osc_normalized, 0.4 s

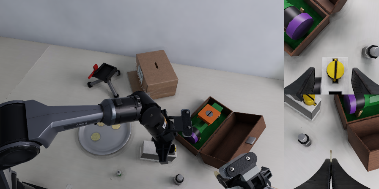R 176 -241 151, 41 39 -83, 70 -72 1, 1. L 255 -95 111, 7 -39 -92, -98 -19 0, 47. Camera 1 -67 688, 58 15 -80, 25 -97 0

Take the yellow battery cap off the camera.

[0.000, 0.000, 0.000, 0.000, 0.000, 0.000, 1.00, -0.006, -0.024, -0.060, 0.000, 0.000, 0.000, 0.08]
